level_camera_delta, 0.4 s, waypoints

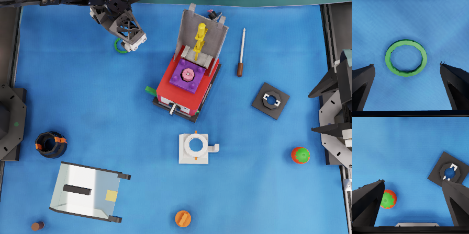R 272 564 140, -50 87 0, 1 1 100, 60. L -130 751 385, 2 100 1, 72 0 -70, 67. Camera 790, 1 97 22, 100 -1 0

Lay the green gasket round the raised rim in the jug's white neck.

R500500500500500500499 L496521497498500503501
